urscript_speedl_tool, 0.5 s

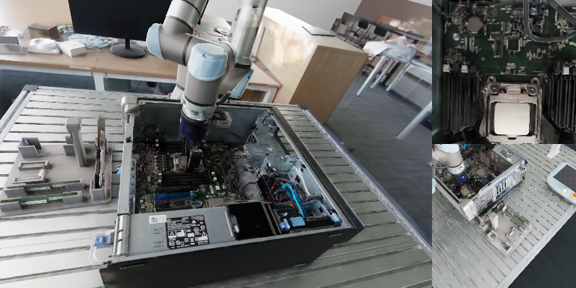R 20 469 456, 0 100 1, 24 1 -97, 70. Camera 505, 14 64 75, 98 -22 0

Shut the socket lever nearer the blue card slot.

speedl(in_tool([0.001, -0.002, -0.125, 0.00, 0.00, 0.00]), a=5)
rq_move(48)
